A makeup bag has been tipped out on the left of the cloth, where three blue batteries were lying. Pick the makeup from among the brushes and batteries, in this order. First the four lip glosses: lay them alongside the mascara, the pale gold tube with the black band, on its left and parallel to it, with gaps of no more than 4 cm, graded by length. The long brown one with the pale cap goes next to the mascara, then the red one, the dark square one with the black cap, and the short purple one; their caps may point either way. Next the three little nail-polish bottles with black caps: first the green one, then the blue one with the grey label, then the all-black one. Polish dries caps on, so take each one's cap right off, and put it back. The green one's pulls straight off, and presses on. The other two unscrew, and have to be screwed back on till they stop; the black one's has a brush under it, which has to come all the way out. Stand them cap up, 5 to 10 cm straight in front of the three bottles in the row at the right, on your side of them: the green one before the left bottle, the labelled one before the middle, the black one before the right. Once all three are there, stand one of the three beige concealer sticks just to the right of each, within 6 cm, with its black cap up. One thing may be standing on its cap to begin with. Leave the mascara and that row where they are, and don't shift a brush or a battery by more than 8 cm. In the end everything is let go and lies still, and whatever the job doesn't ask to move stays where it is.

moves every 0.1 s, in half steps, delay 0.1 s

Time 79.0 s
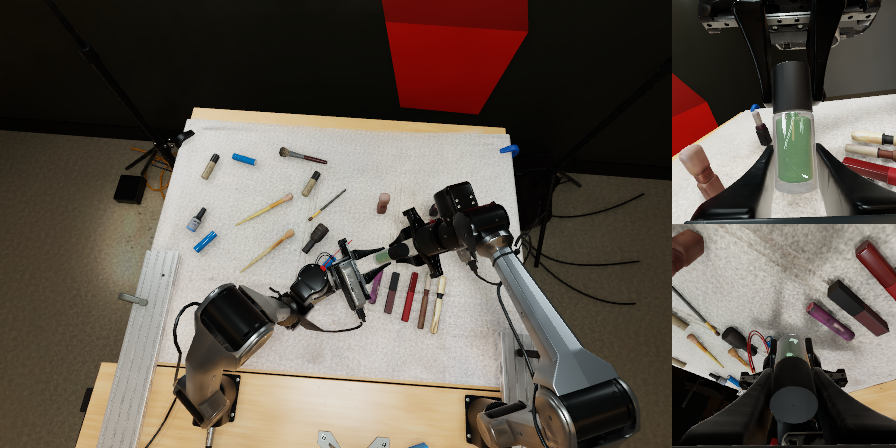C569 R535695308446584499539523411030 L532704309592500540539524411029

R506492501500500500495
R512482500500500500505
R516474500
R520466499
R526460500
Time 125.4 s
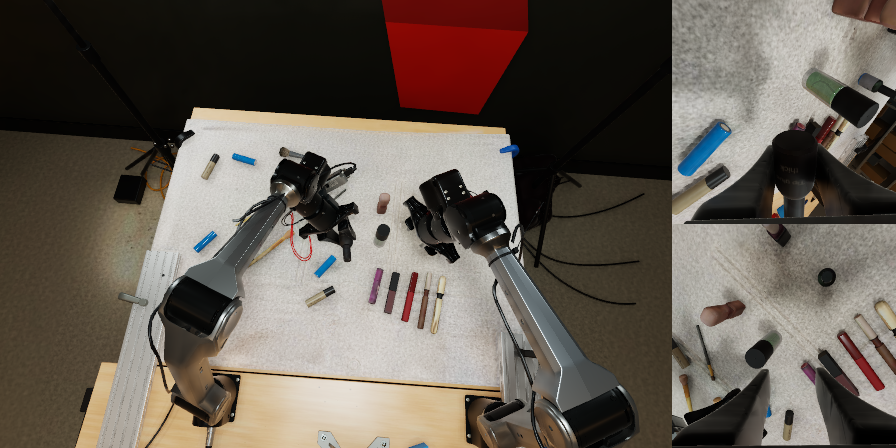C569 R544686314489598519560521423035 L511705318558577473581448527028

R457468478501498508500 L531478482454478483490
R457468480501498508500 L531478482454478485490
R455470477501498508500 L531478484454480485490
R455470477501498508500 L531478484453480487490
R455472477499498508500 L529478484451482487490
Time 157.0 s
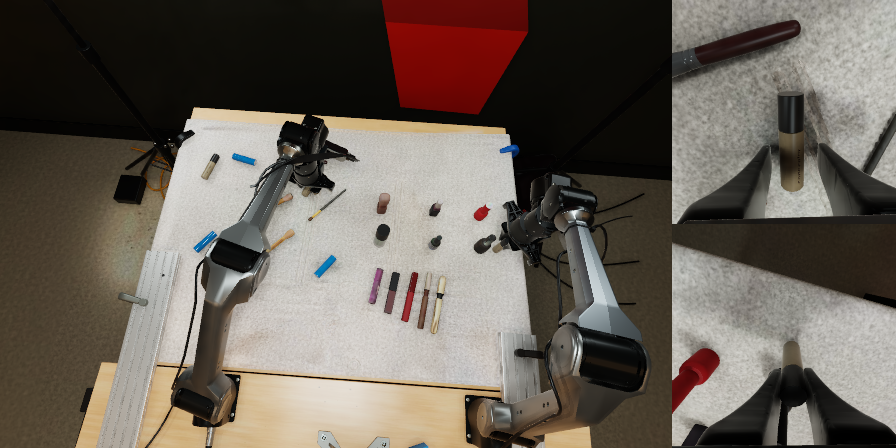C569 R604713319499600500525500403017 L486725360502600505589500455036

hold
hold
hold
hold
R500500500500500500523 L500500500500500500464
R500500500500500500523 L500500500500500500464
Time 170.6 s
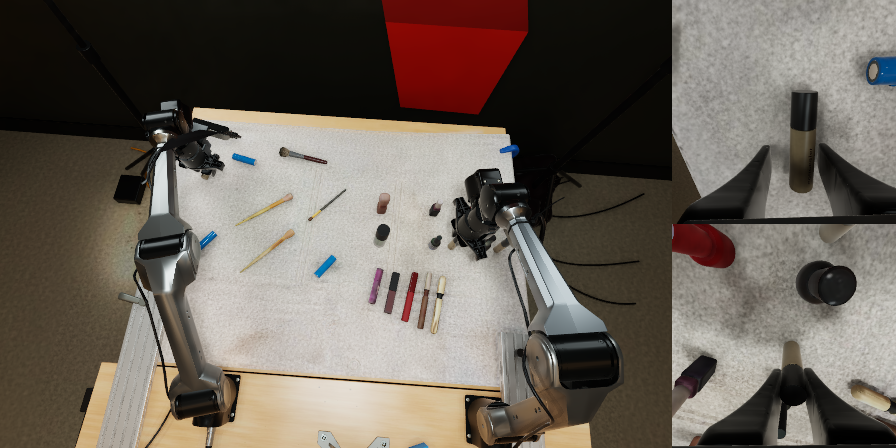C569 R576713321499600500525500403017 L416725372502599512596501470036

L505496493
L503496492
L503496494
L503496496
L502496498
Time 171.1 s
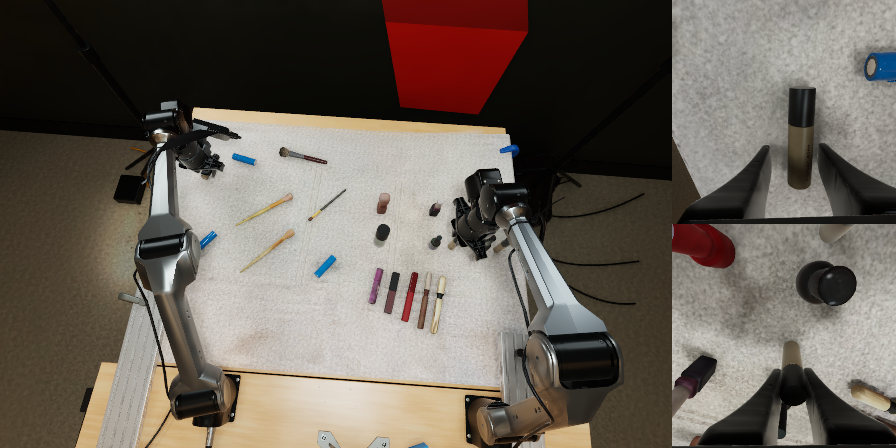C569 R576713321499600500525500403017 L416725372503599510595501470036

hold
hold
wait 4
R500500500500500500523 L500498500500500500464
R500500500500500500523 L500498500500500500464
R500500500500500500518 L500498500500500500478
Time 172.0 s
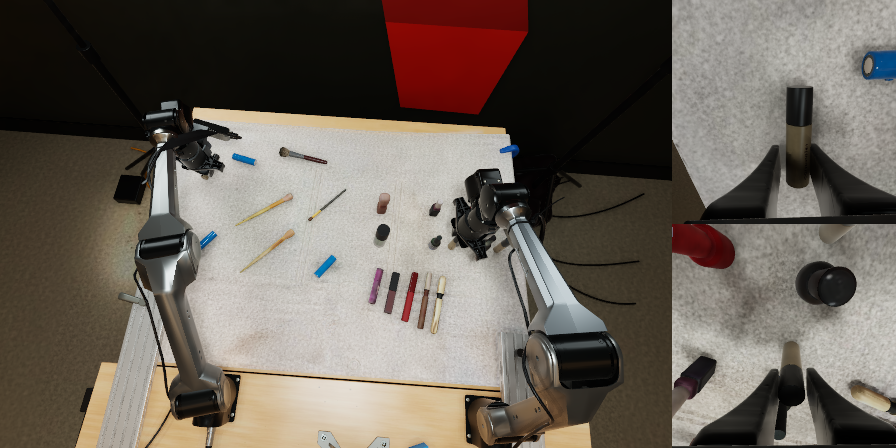C569 R576713321500600499525500403029 L417725371503599510595501470017

R498496502 L500500500502500500489
R496494501 L500500500502500500489
R496496501 L500500500500500500489
R498496502
R498482502506498501500 L499476504506500501490
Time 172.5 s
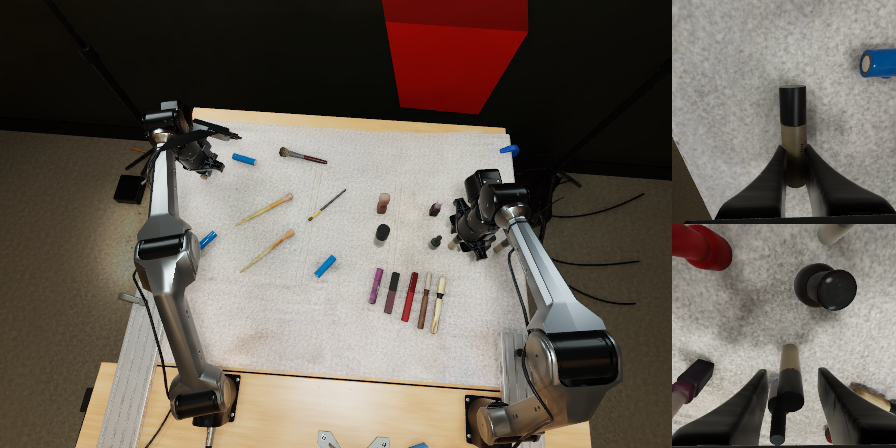C569 R576714321500600499525499403039 L417724371503599510595501470012

R498468502510498501500 L500454502508500501490
R498454502514500502500 L511444494510502501490
R497444504516500502500 L522440491512502502490
R498446502516500502500 L544456478514506502490
R498448502516500502500 L561472470516506500490
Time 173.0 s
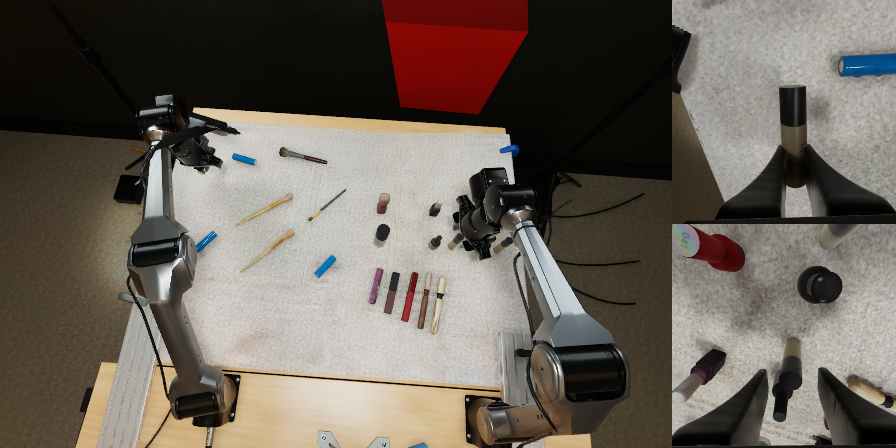C569 R576708321500600505525505403039 L419715370502599516595503468012

R490458497512500504500 L572484464520508501490
R482464495509500505500 L574488466522508499490
R469468489505500507500 L574488466526508500490
R460470486505500509500 L571488468529508498490
R450470483503500510500 L572490466529508498490
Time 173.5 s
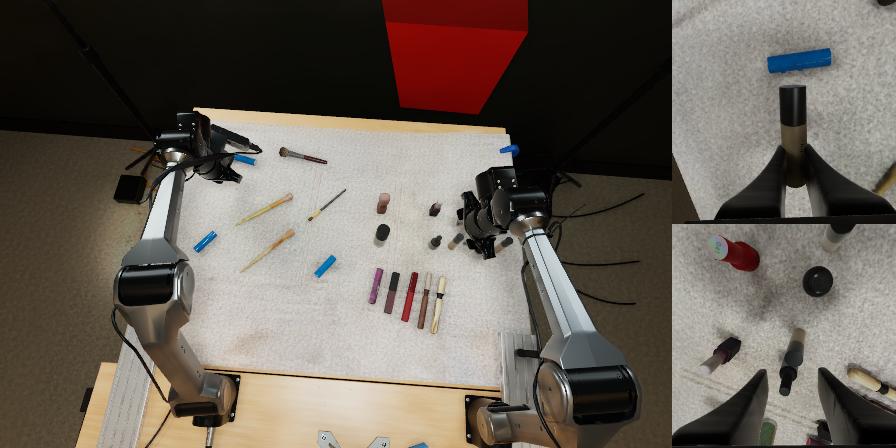C569 R575700321499599512525511404039 L433711361503596528592509462012

R446470482503500510500 L573490468531508496490
R446472480503500510500 L574492466531508494490
R446472482502498512500 L574492466531508494490
R446472482502498512500 L574492466531510492490
R446474480500498512500 L574492466533512493490
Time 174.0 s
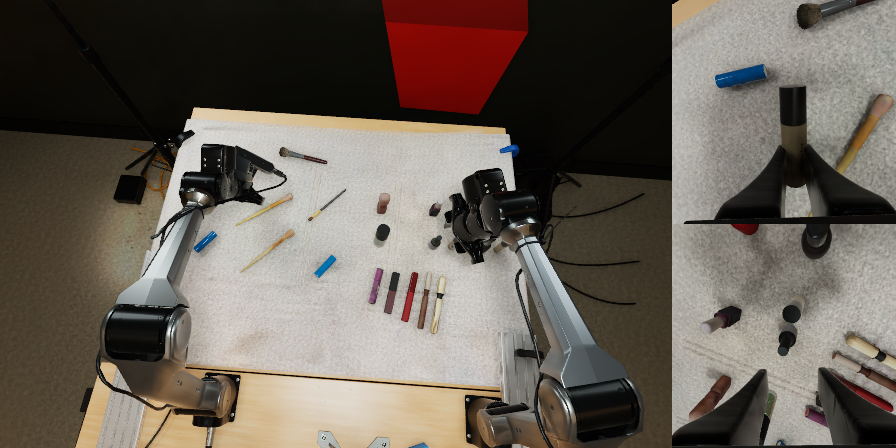C569 R566696318494599512525513404039 L447710354507589544589515457012

R446474480500500512500 L574492466534512491490
R446472482500500512500 L576492467532512490490
R446470484500498512500 L576490467532512488490
R444468484500498512500 L576490465532514487490
R444468484502498512500 L574492464530514486490
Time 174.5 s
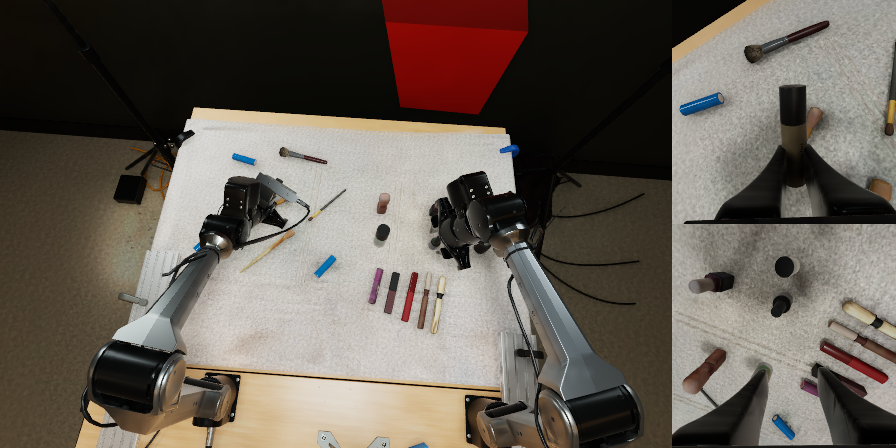C569 R556693313489599510526513404039 L464709344518576562585521451012

R444468484502498512500 L574492464530514486490
R444470484500498512500 L574492462529514484490
R444470484500498512500 L574490462527516482490
R444470484498498512500 L574490462527516482490
R444470482498498512500 L574490462525516481490
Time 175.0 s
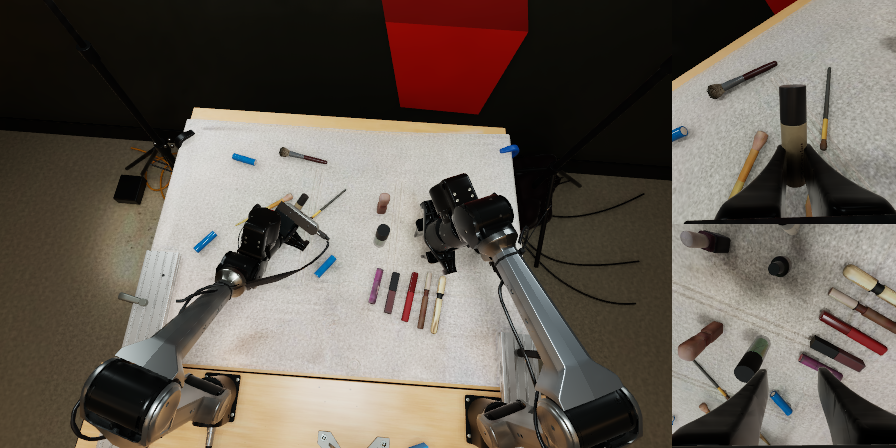C569 R547689310484598509527513405039 L480708336532561572580523445012

R444472482496498512500 L575490460525518481490
R444478482496500512500 L574492462523518481490
R452486485495500509500 L575494460521518481490
R458494486493500509500 L575500458517518478490
R471498492495500505500 L573502458515518478490
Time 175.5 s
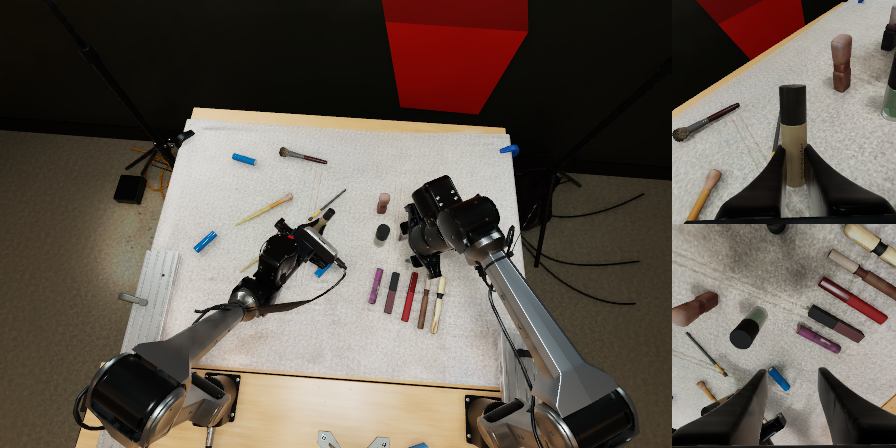C569 R538686307480598507527512405039 L496706327549543575574524437012

R480498497 L573502458515518478490
R488498500 L573500456515520480490
R490496501 L573500456515520478490
R490496501 L573502456513520478490
R490496501 L571502456511518477490
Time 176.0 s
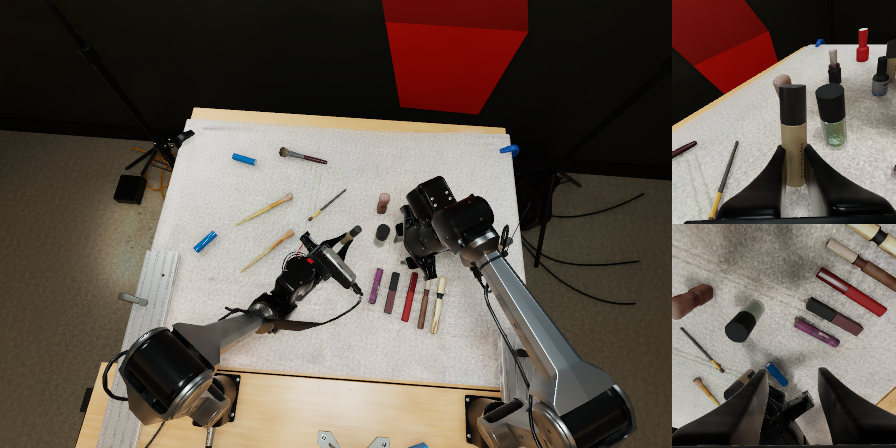C569 R536686306479598505527511404039 L512706319565527571567523430012

R492498501 L547502468507512483490
R494500499 L540500474506510485490
L538500477506510485490
L540502477506510485490
L533498485506508487490
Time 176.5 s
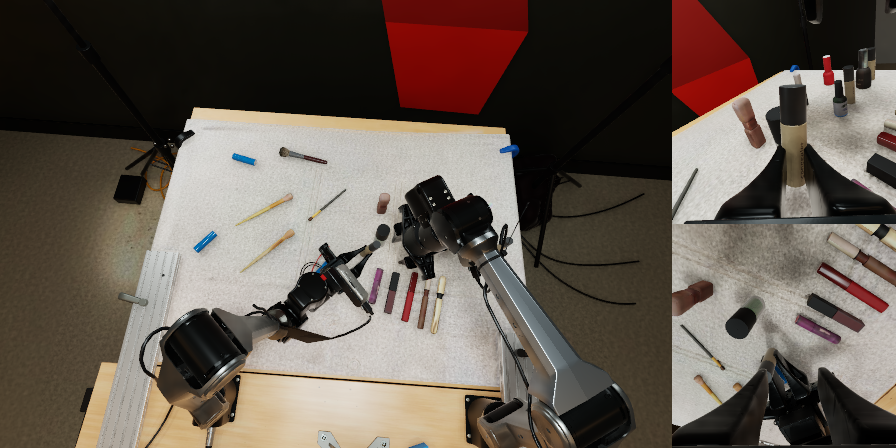C569 R535686306478597505527511404039 L522706312574516565562521424012

L526496488504506488490
L524498489504504488490
L522500491501504490490
L519502493501504490490
L515500494501504490490
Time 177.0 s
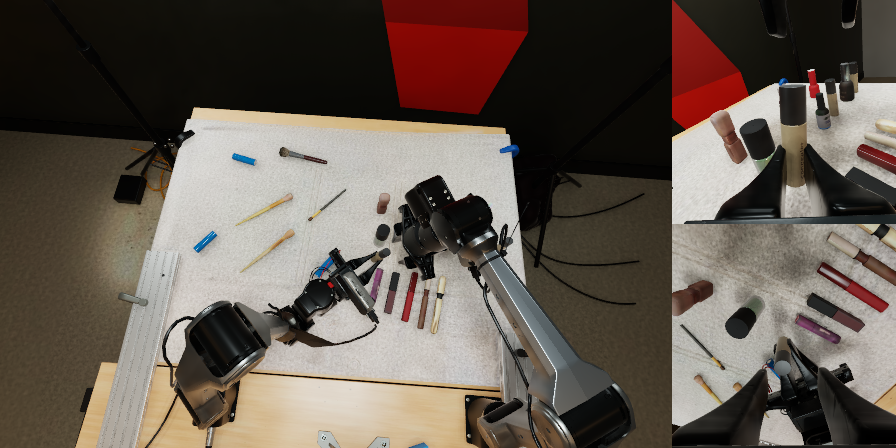C569 R535686306478597505527511404039 L528706309578510562559520422012

L515502494501504492490
L515500492501504492490
L513500496501502494490
L507500497
hold
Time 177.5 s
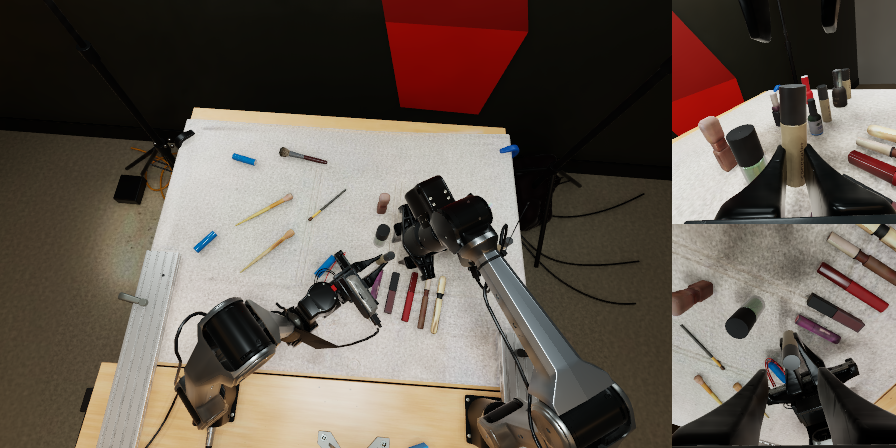C569 R535686306478597505527511404039 L531706307580506560558519421012

hold
hold
hold
hold
hold
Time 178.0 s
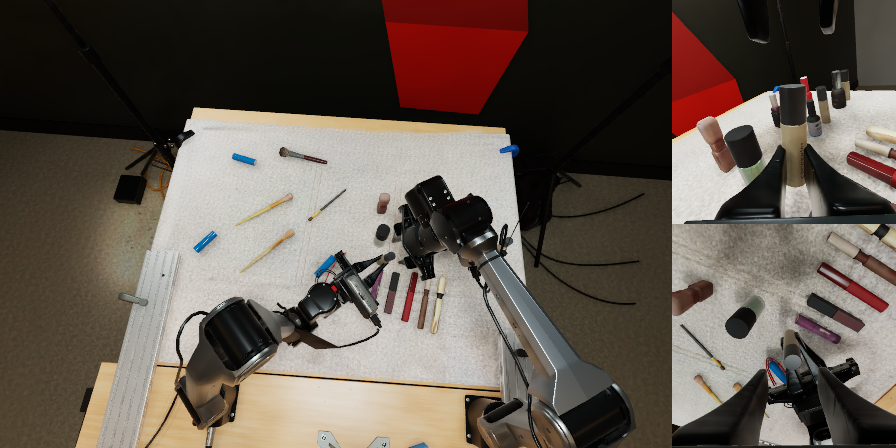C569 R535686306478597505527511404039 L531706307580505559558519420012

hold
hold
R494518501
R488536500502502500500
R484554502
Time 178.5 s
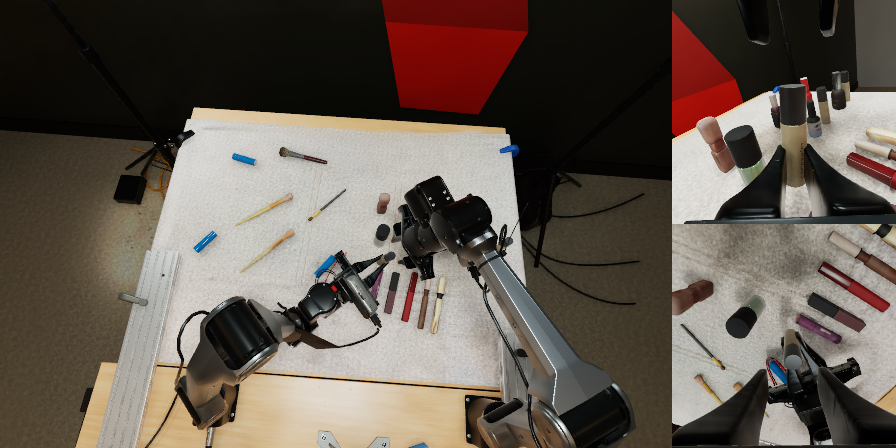C569 R535686306478597505527511404039 L531706307580505559558518420012

R484564502
R487554504
R489542504
R495524503
R498512502
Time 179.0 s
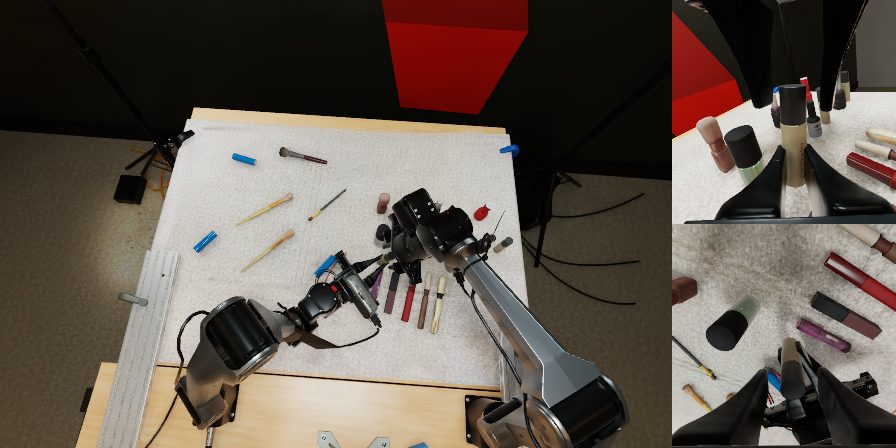C569 R531697306477597505526511404039 L531706307580505559558518420012

R502504500
hold
R502504498
R502504498
R502502500500500500462
R502502500500500500462
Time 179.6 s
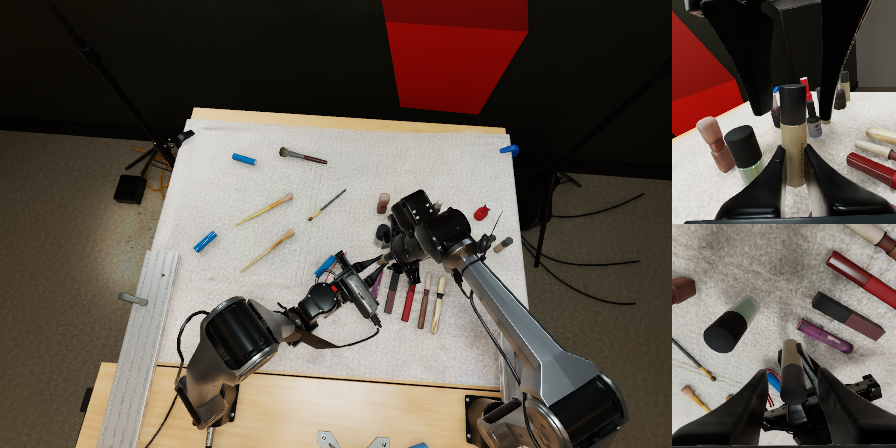C569 R531698306477597505526512404032 L531706307580505559558518420012

R502500500500500500476
R502500500500500500484
R500500500500500500484
R500500500500500500484
L500500502500500500526
L502500500500500500526
L500500502500500500519
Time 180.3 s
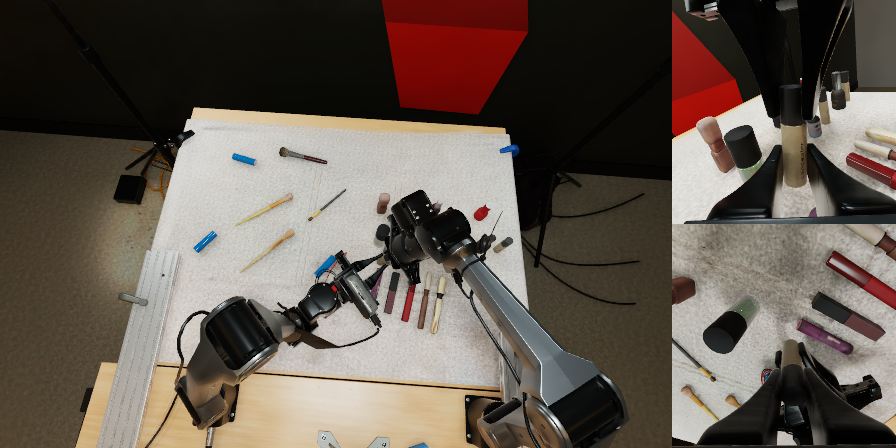C569 R531698306477597505526512404017 L531706307580505559558518420026

hold
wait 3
R500478502506500503490 L480496495500498502500
R500458502511500506490 L461490492500496502500
R503434507519500507490 L442480498500490502500
R504416511525500510490 L432470508502486500500
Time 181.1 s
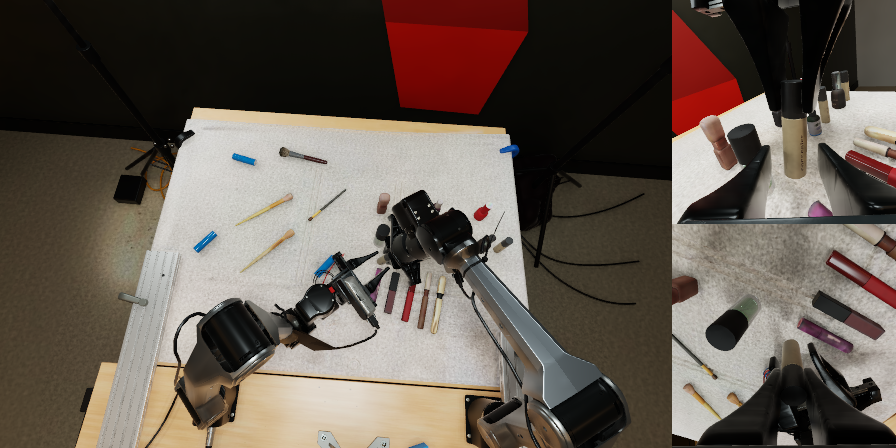C569 R531696306476597507526514404017 L528706306580506560558518421036

R509412524525502506490 L433462518505484497500
R515412535526504502490 L436462525505484497500
R527432552523506493490 L437462529507484497500
R538452560518508486490 L439460532507482495500
R543486563509508479490 L441462532507482495500
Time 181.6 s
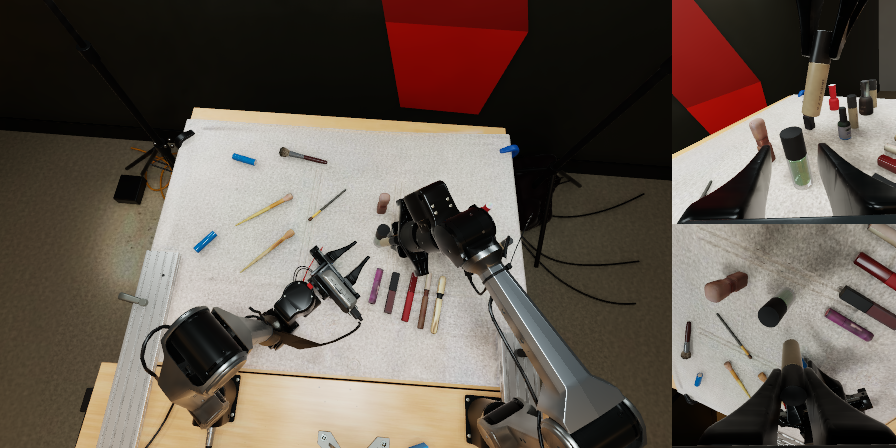C569 R533682312474594522524529407017 L516698311573501568567518428036

R543518563500508476490 L441462534507482495500
R537548550492506475490 L445464532509484495500
R531564539487504478490 L449466529508484497500
R523572524483500481490 L467478517504490499500
R516574514482500483490 L481488505502494500500
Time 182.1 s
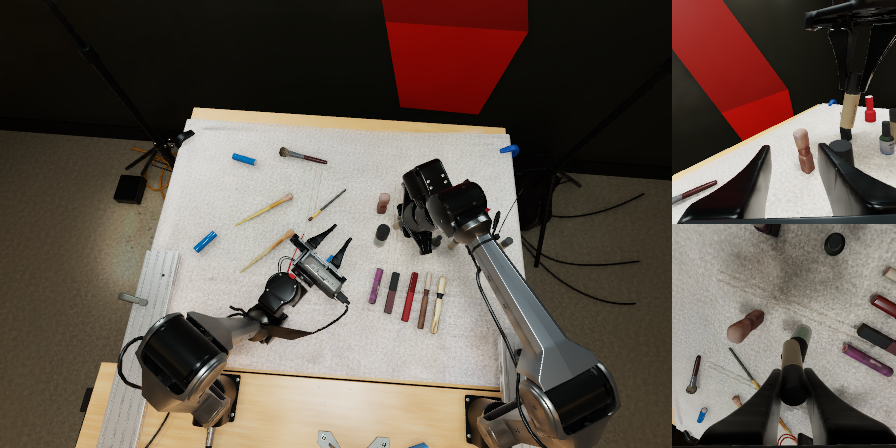C569 R539689322488597520523523405017 L506690319565495576576519437036

R513574506482500487490 L490500501
R510568503484500488490 L494504497
R508546503489500492490 L494504497
R508538501491500493490 L494504497
R508532501491498493490 L494504499
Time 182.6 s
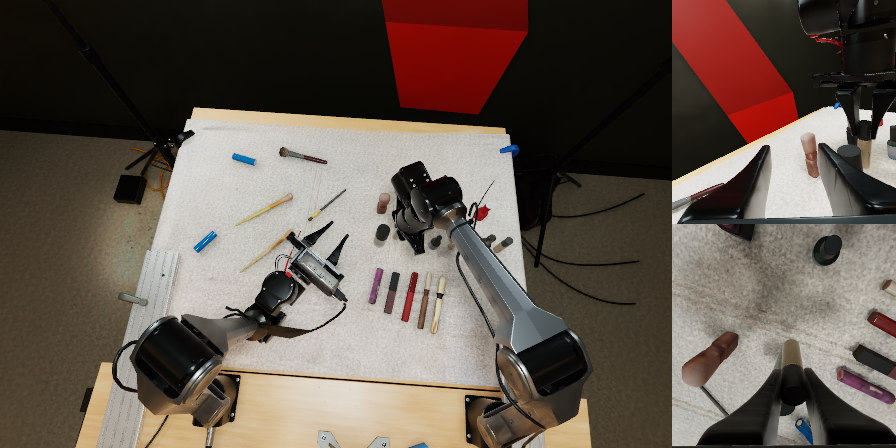C569 R540703323495600508524509403017 L505689319564494577576519438036

R506532503491498493490 L496504499
R506530503493498495490
R508520503495500495490
R506514503
R506512503497500495490
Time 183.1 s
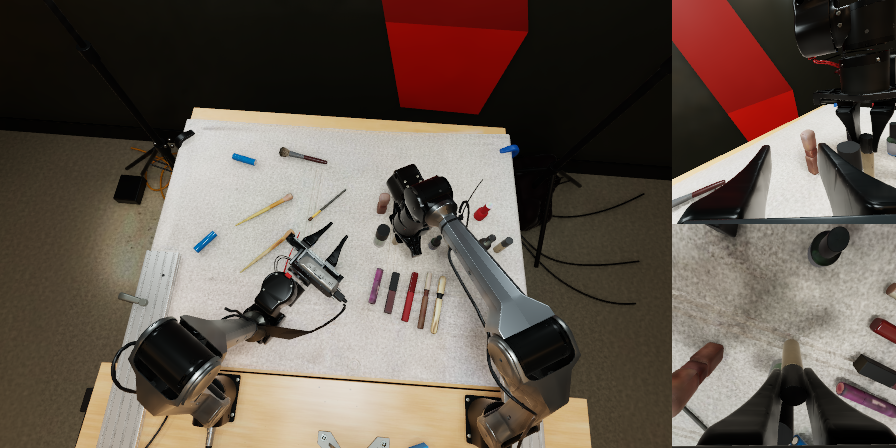C569 R540710322497600502525503403017 L505690319563495577576519438036

R506512503
R506514503497500495490
R506514503
R505508505
R505502505
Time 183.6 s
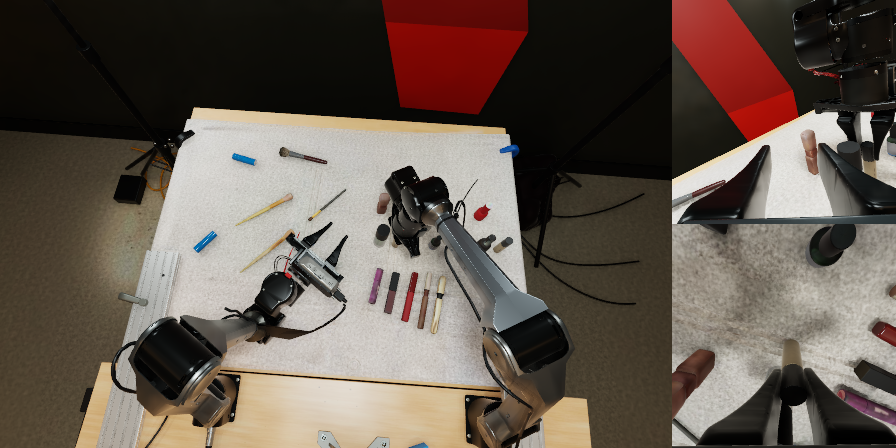C569 R540713322498600500525500403017 L505690319563495577576519438036

R505500505
R505500505
R505500505
R505500505
R506500503
R504500503
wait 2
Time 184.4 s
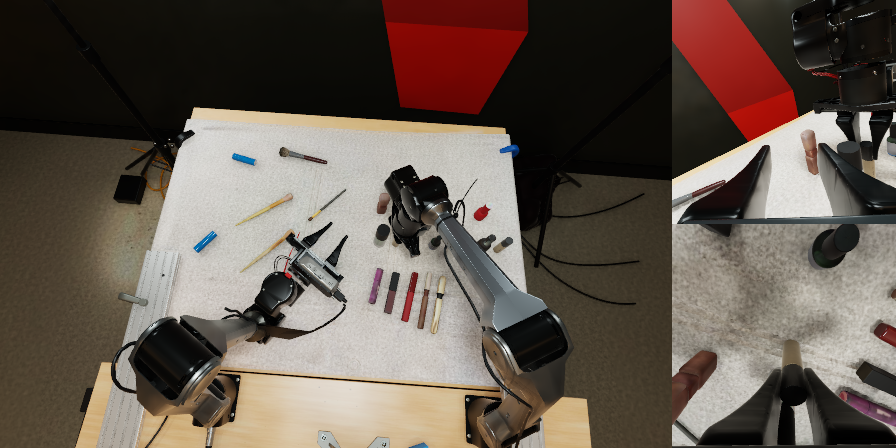C569 R540713323499600500525500403017 L505690319563495577576519438036

hold
hold
R502500498498500500523
R502500498498500500523
R500500498500500500518
hold
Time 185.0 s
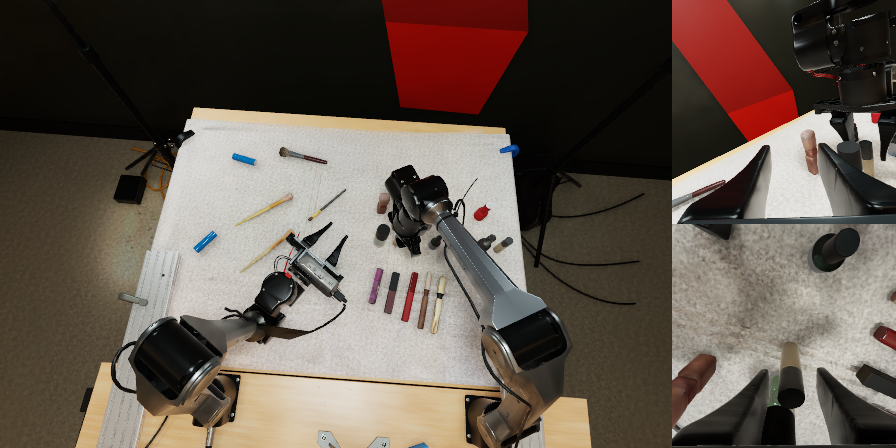C569 R541714323500600499525499403038 L505690319563495577576519438036

R498498500
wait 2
R498474500506500503500
R498452500511500506500
R496434499515500508500
R496428501517500509500
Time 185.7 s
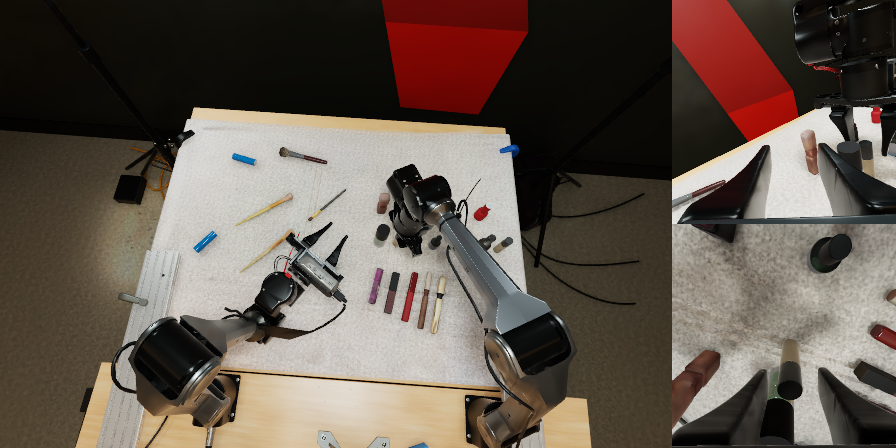C569 R541710323499600502525503403039 L505690319563495577576519438036

R504440486511500506505
R510454471506500503505
R519466450498500500512
R525472437492500497509
R529476427490500497511
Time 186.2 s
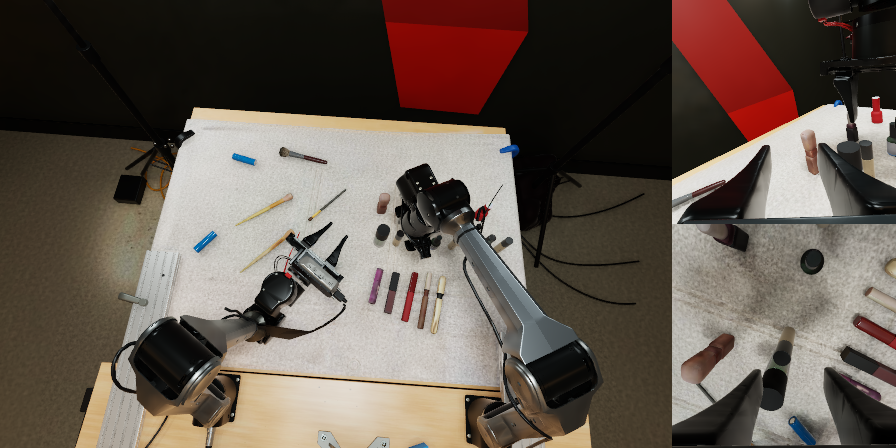C569 R543699319496600509525509404050 L505690319563495577576519438036

R529476427490500497508
R520484448492500497500
R519486454494500497500
R517490456494500499500
R517490456494500499500
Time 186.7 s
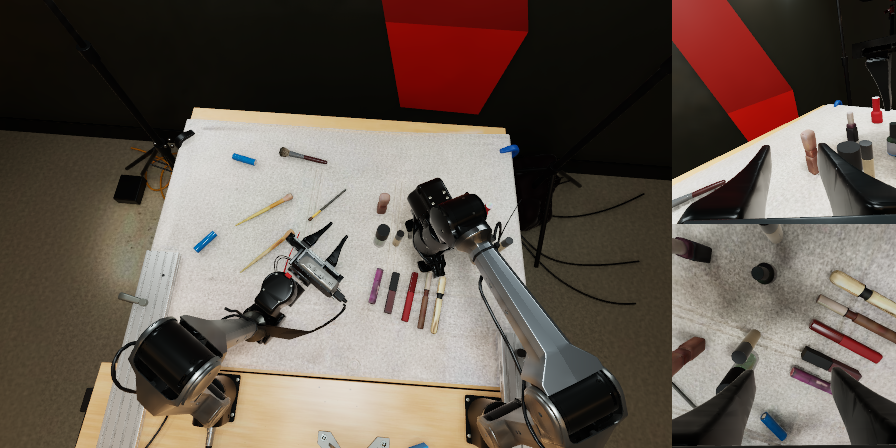C569 R547695308498600504525504403059 L505690319563495577576519438036

R513490466
R512492471494500499500
R510492473
R510494475
R510494475
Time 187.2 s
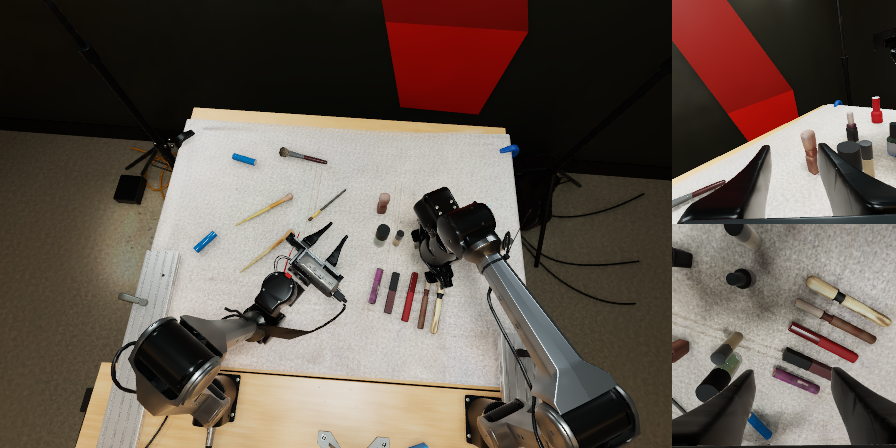C569 R550694302499600501525502403059 L505690319563495577576519438036

R507494477496500499500
R507494477
R507496481
R506498487
R503498490
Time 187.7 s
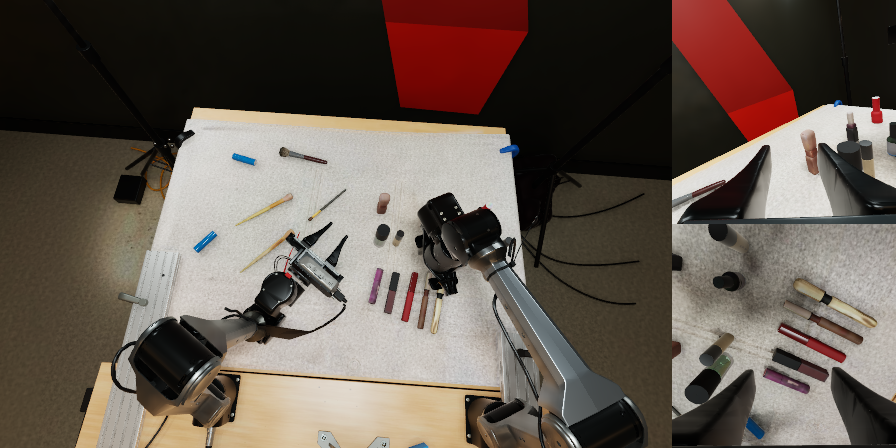C569 R551693299500600500525500403059 L505690319563495577576519438036

R501498494
R501498494
R501498494
R501498494
R501498494
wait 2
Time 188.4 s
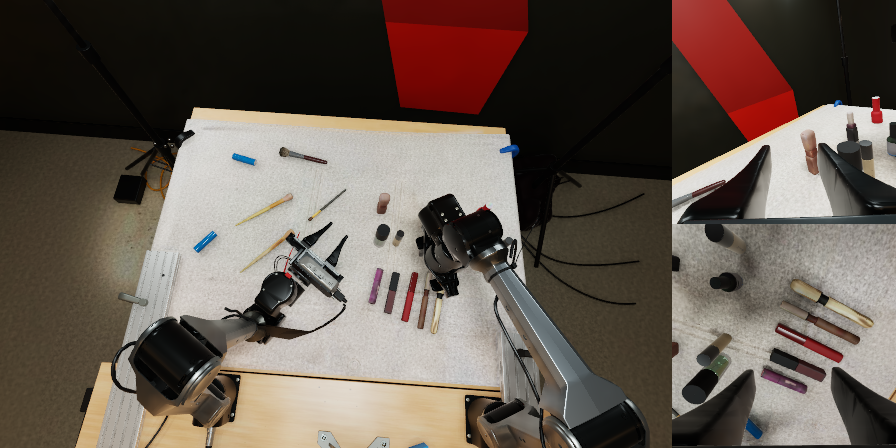C569 R551692298500600500525500403059 L505690319563495577576519438036

hold
hold
hold
hold
hold
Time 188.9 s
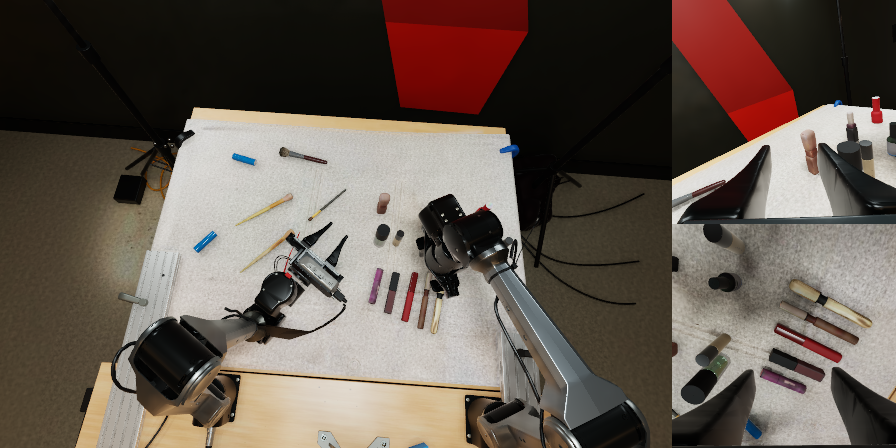C569 R552692298500600500525500403059 L505690319563495577576519438036

hold
hold
hold
hold
hold
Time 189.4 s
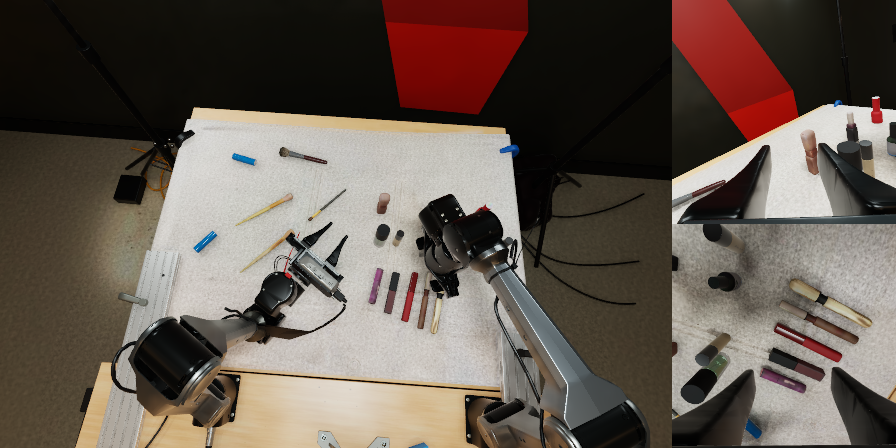C569 R551692298500600500525500403059 L505690319563495577576519438036

hold
hold
hold
hold
hold
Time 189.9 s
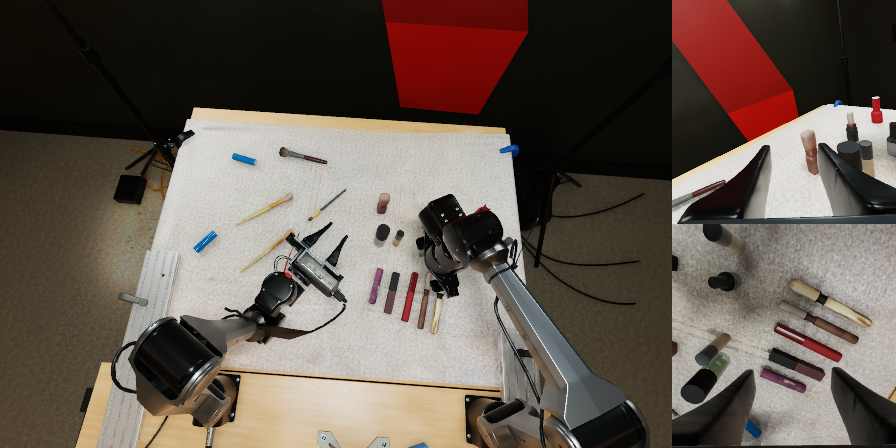C569 R551692298500600500525500403059 L505690319563495577576519438036

done
